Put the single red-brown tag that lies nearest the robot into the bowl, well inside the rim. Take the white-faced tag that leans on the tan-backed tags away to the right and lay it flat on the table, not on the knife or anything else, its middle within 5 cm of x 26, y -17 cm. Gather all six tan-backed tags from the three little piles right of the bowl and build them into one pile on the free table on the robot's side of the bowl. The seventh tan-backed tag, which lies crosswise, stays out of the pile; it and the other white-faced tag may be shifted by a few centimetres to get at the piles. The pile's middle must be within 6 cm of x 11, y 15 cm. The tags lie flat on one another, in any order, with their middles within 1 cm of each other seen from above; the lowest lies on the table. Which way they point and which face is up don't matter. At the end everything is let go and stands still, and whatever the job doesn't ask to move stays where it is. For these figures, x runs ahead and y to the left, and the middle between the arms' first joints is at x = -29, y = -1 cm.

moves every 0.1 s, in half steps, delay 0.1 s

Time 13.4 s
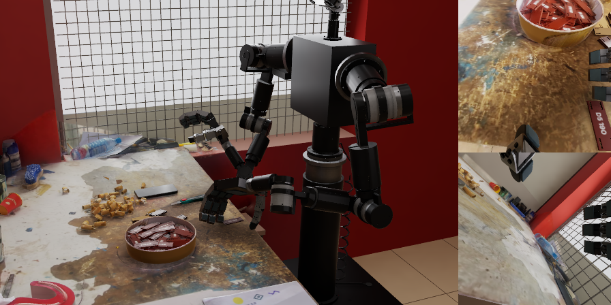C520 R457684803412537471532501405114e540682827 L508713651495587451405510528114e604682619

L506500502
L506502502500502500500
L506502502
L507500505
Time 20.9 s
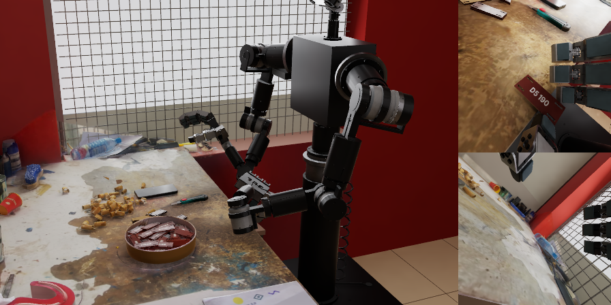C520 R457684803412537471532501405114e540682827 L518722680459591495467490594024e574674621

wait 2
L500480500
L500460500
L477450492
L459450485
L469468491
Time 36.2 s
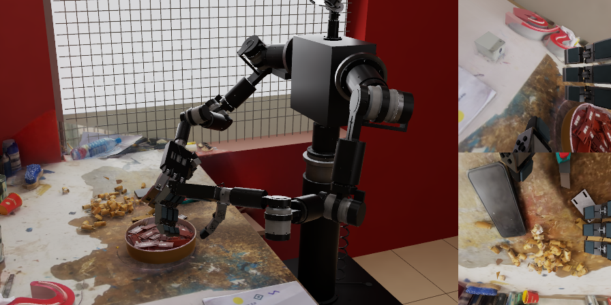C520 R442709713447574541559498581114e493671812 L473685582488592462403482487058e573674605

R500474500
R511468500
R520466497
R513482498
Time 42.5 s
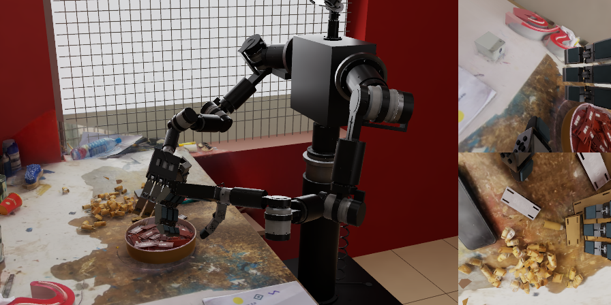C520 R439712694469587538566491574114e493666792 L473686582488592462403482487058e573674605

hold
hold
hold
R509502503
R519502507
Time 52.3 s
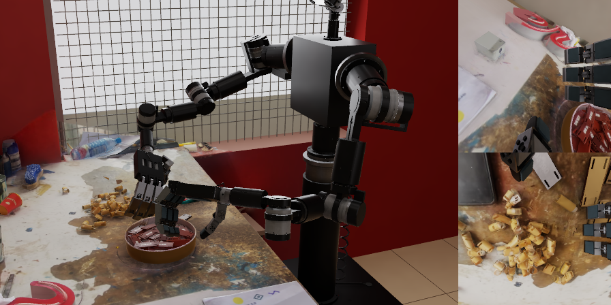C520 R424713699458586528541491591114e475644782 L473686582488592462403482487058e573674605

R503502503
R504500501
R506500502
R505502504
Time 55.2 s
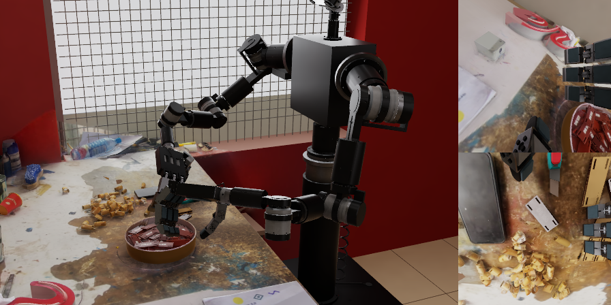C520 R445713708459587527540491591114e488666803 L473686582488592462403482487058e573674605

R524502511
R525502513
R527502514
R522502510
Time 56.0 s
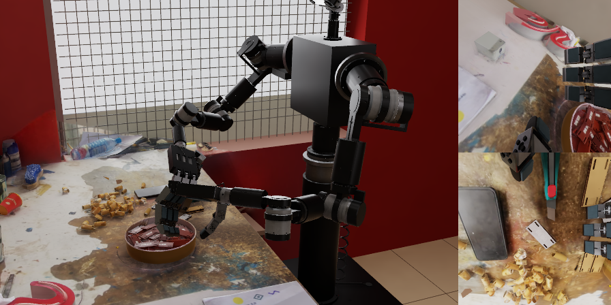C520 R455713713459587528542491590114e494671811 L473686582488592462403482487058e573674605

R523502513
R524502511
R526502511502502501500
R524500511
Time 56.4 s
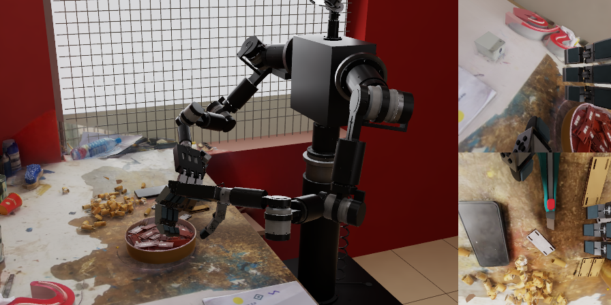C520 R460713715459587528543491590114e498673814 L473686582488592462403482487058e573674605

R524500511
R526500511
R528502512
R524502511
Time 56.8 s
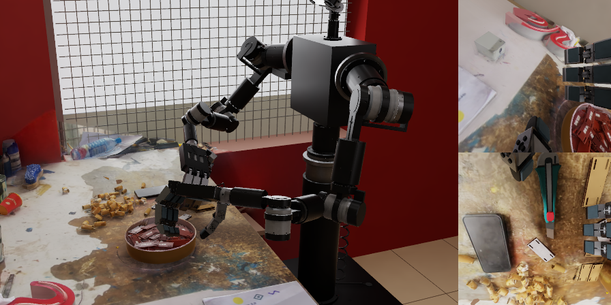C520 R465713717459587529543491590114e501675818 L473686582488592462403482487058e573674605

R524500511
R526500511500502500500
R526502511
R524502511
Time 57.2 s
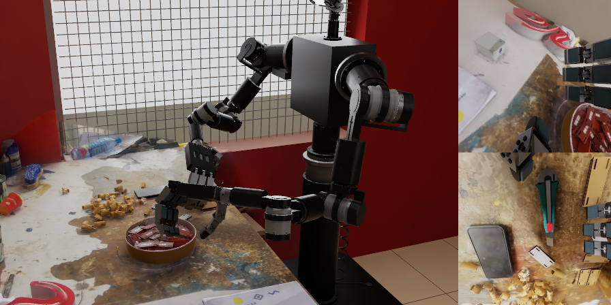C520 R470713719459587529544491589114e504676821 L473686582488592462403482487058e573674605

R522500510
R521500508
R519502507
R517502506
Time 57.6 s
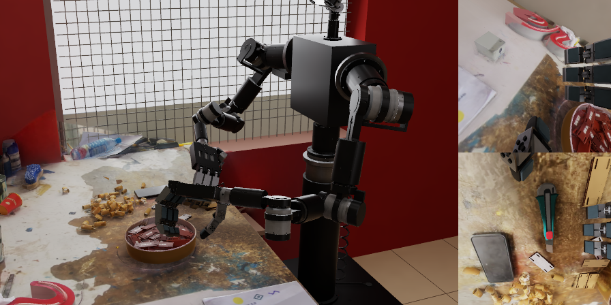C520 R474713721459587529544491589114e507677824 L473686582488592462403482487058e573674605

R514500507
R514500507500502500500
R511500504
R509500503
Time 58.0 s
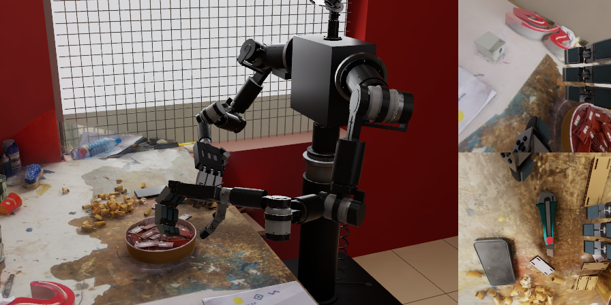C520 R477713722459586529545491589114e509677825 L473686582488592462403482487058e573674605

R509502503
R509500503
R509500503
R509502503
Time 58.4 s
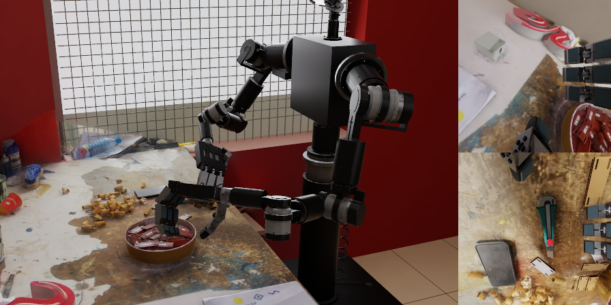C520 R478713723459586529545491589114e510678826 L473686582488592462403482487058e573674605

R508500503
R508500503
R508500503
R508500503
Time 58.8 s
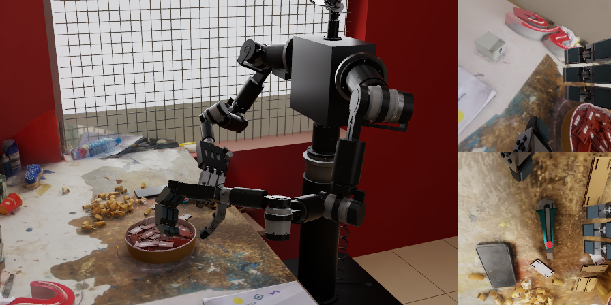C520 R480713723459586529545491589114e511678827 L473686582488592462403482487058e573674605

R506502502
R506500502
R506500502
R506502502
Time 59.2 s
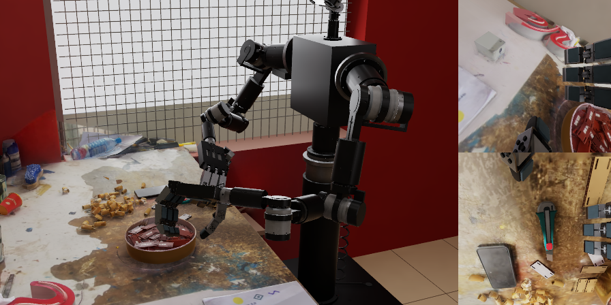C520 R481713724459586529545491589114e512678828 L473686582488592462403482487058e573674605

R506500502
R505500504
R506500502
R506500502
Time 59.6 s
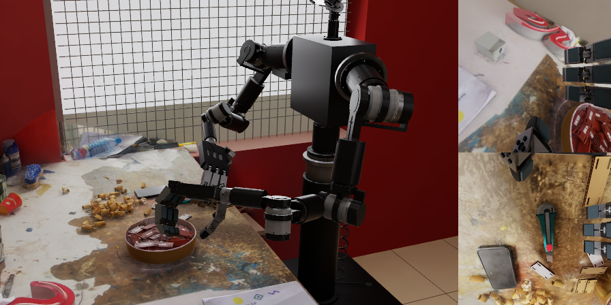C520 R481713724459586529545491589114e512678828 L473686582488592462403482487058e573674605

R506500502
hold
hold
hold
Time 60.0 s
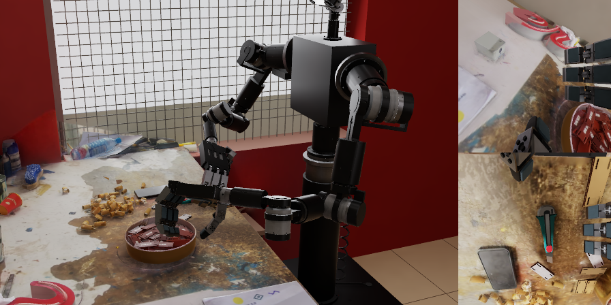C520 R482713724459586529545491589114e513678829 L473686582488592462403482487058e573674605

hold
R511502504
R522500510
R516500508
R514502507501498498500
R518500509
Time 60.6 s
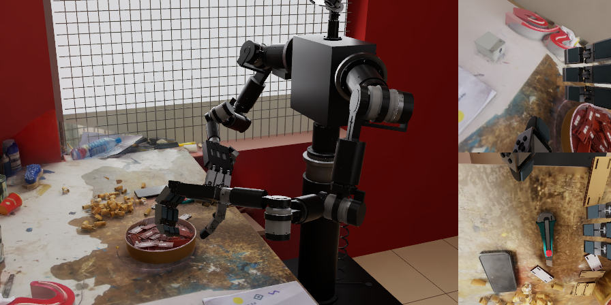C520 R485713726459586529545491589114e515678830 L473686582488592462403482487058e573674605

R520500509
R513502505
R506500502
hold
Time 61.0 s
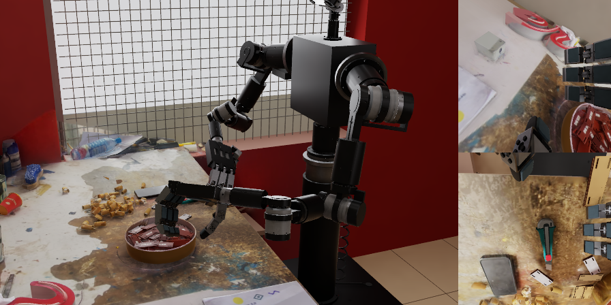C520 R488713727460587529544491589114e516678832 L473686582488592462403482487058e573674605

hold
hold
R494500498
R489498496
R489496496
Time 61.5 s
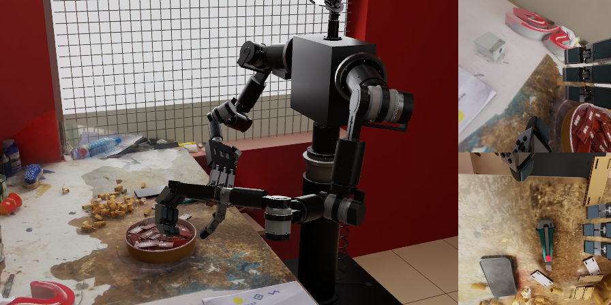C520 R488713727461587529544490589114e515678831 L473686582488592462403482487058e573674605

R492472497
R496448499
R496464499
R496488499
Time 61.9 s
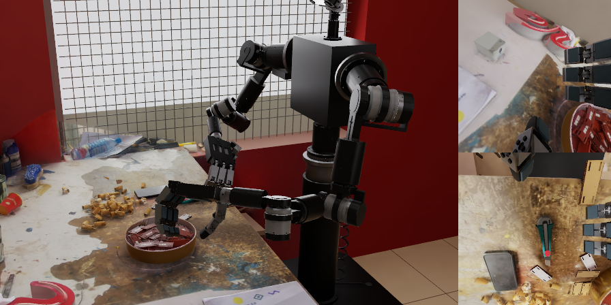C520 R487707726460587529544490589114e513678830 L473686582488592462403482487058e573674605

hold
hold
hold
R498474499499498502460
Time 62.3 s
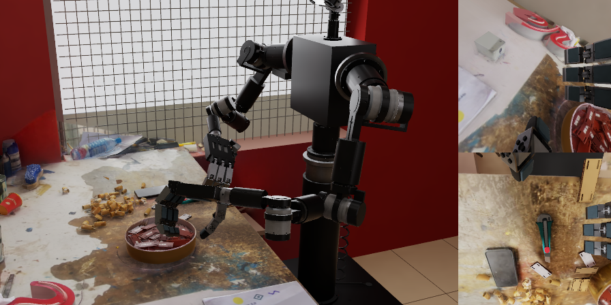C520 R487707727460587529544490589114e512678829 L473686582488592462403482487058e573674605

R500450500499498502460
R498466499499500502481
R498490499500500500473
R500500500500500500505
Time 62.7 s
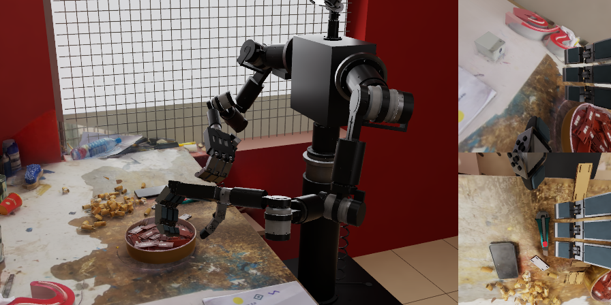C520 R487700727459587529544490589050e510678828 L473686582488592462403482487058e573674605

hold
hold
hold
hold
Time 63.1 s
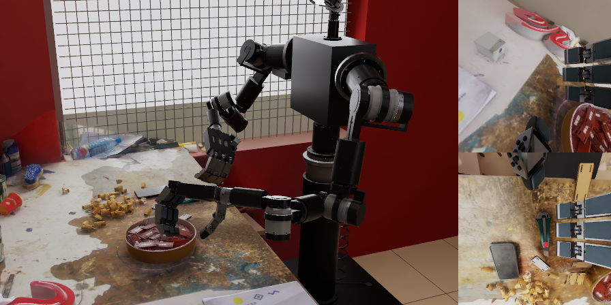C520 R487701727459587529544490589048e510678827 L473686582488592462403482487058e573674605

R498504499500498500500e499500497
R501518496504490499500e497500486
R507536492507480498500e494502470
R514544486508470496500e493502459
R526548480506462494500e491500448
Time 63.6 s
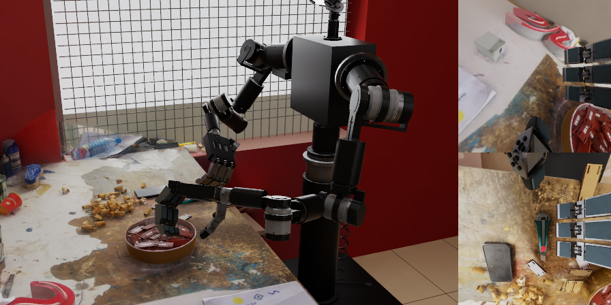C520 R488708726456585528531486594048e509678822 L473686582488592462403482487058e573674605

R536542471499456491500e491498442
R546532466493450489500e492496440
R557518459485448488500e491492437
R561502456479450488500e491492442
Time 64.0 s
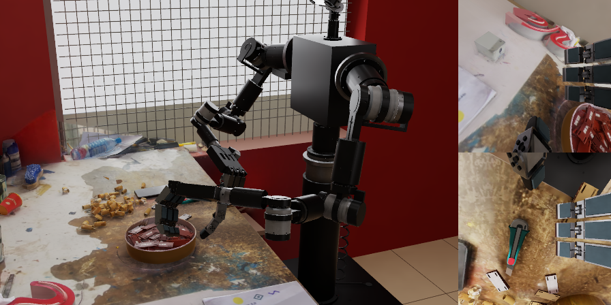C520 R497716719454589507494489599048e508677811 L473686582488592462403482487058e573674605

R560492458477456487500e494490447
R552484462476464489500e495490456
R543482471478474490500e497492467
R525486484486484493500e499494480
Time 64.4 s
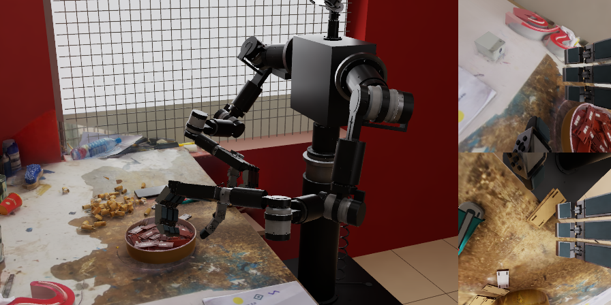C520 R507713711462590480468507594048e506675802 L473686582488592462403482487058e573674605

R510494495494494498500e499498491
hold
hold
hold
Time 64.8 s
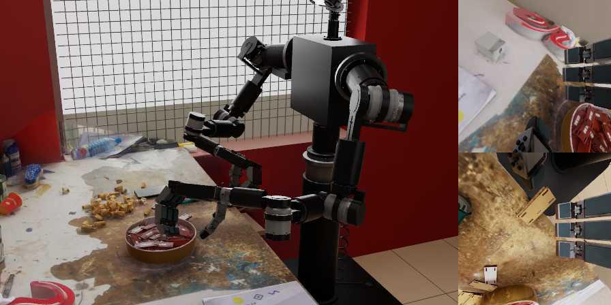C520 R508712710464590477465510593048e506675800 L473686582488592462403482487058e573674605

hold
R506504496e503500497
R517508487e510502495
R520510486e513504494
R509506493e507502498
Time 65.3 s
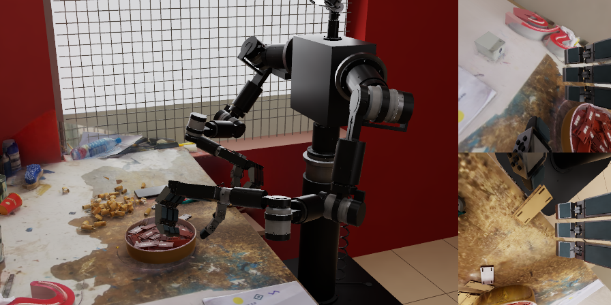C520 R511713708464590476465511593048e507675799 L473686582488592462403482487058e573674605

hold
hold
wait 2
R500516500500502500500e502502501
R501548498e503502503
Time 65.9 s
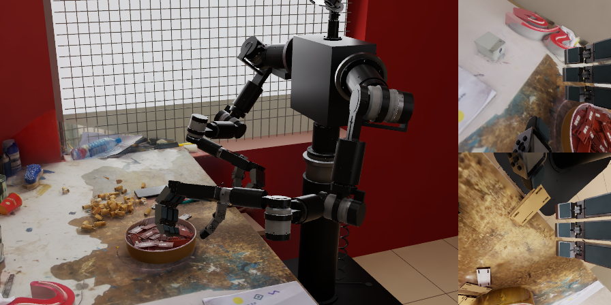C520 R511715708464590476466511593048e508675799 L473686582488592462403482487058e573674605

R500558500e502502501
R499530502e500500500
R500506500
R500498500
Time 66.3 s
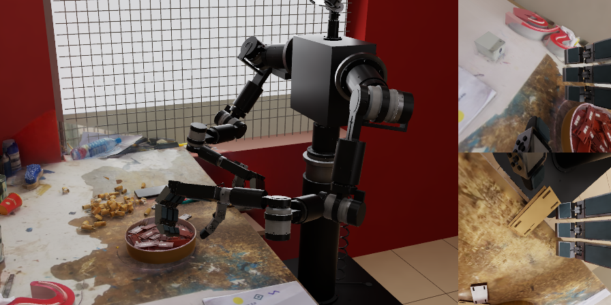C520 R511723709464590477466510593048e508675799 L473686582488592462403482487058e573674605

hold
hold
hold
hold
R501498498500500500476
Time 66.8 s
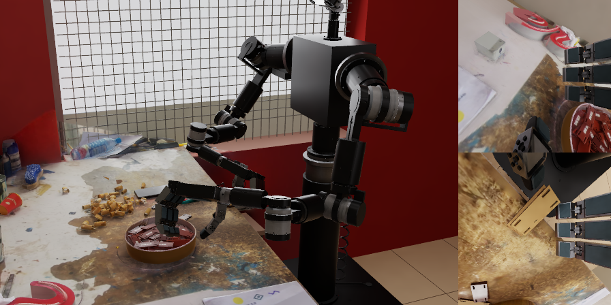C520 R511722708464590477466510593048e508675799 L473686582488592462403482487058e573674605

R501498498500500500476
hold
hold
hold
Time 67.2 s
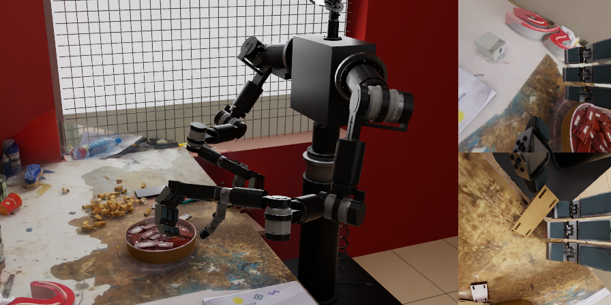C520 R511722708464590477466510593024e508675799 L473686582488592462403482487058e573674605

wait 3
R500480500
R498460499
R477450492
R459448485
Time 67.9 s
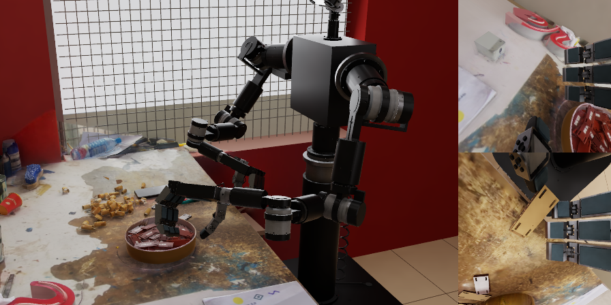C520 R510715708464590477465510593024e507675798 L473686582488592462403482487058e573674605

R470470489
R492492497
hold
hold
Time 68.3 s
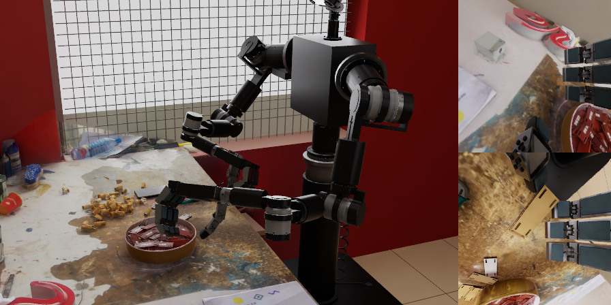C520 R506711705464590476466511593024e504673796 L473686582488592462403482487058e573674605

hold
R498500489501504498500e504500495
R494496457499514496500e512498479
R489492419496526494500e524496462
R486492391495536492500e536494447
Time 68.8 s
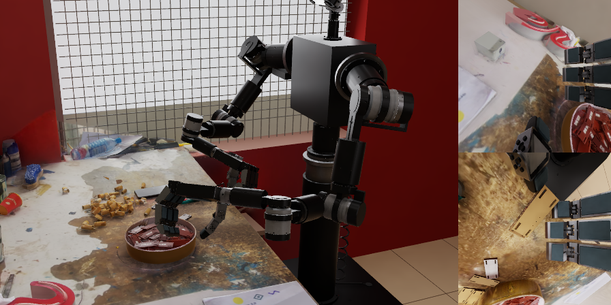C520 R505711698464591480476512596024e507672791 L473686582488592462403482487058e573674605

R486496376496544488500e544488437
R490498371498546487500e551482431
R494502376501544485500e554476428
R504508391503540486500e554472432
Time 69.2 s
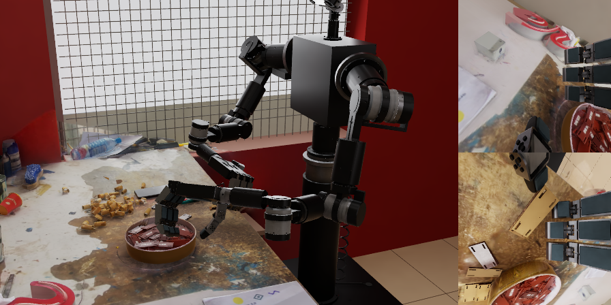C520 R502711671468594490510514599024e516669779 L473686582488592462403482487058e573674605

R513510407504536489500e553474443
R518510426505528491500e547474453
R519508447506520496500e536478464
R513504469503512497500e523486478
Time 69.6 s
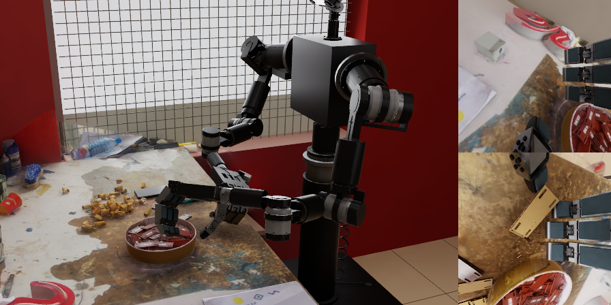C520 R504713656472596500531509595024e525664769 L473686582488592462403482487058e573674605

R505500487e507494492
hold
hold
hold
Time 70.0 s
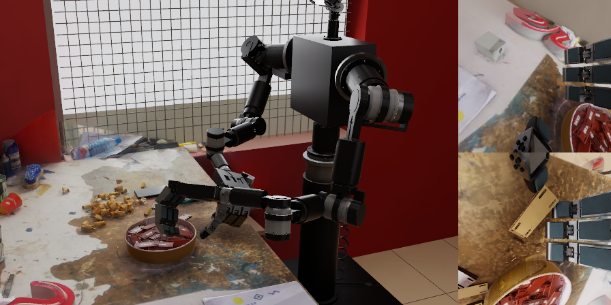C520 R505713654473596500533509594024e527663767 L473686582488592462403482487058e573674605

hold
R498512499e499498497
R498534499e497490490
R502536501e497490490
R504516499e499496496
